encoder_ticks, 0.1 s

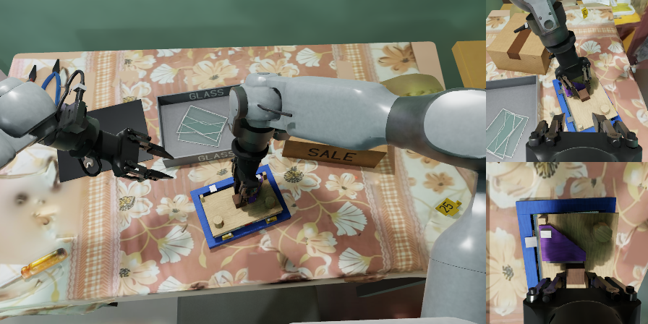R joints 49 77 -102 82 -116 26 61, 400 25 55, -31 17 -94, -92 -31 25, 28. L joints -91 -49 141 -102 -83 -9 55, 420 168 219, 0 -67 -74, -100 0 0, 44. Camera 117 26 916, 41 -1 -91, -4 -100 0
2610,2921,893,2980,726,2346,2747,28,1017,1487,3649,890,1107,1944,2669,44

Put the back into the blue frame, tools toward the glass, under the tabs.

2606,2915,895,2981,722,2338,2748,0,1017,1487,3649,890,1107,1944,2669,45
